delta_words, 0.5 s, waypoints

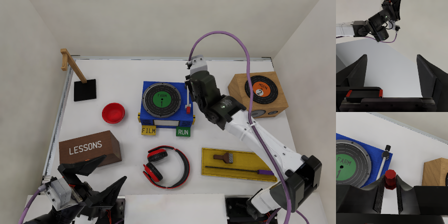R 124 651 398, -9 53 85, 95 -22 24, 20. L -146 555 75, 63 -16 76, -73 21 65, 88. Camera 887, 2 91 41, 100 -2 0

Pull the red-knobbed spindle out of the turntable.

R right 109 down 89 near 70 tipnear 46 cw 2 tipright 7 close 20 L right 2 away 2 tipnear 2
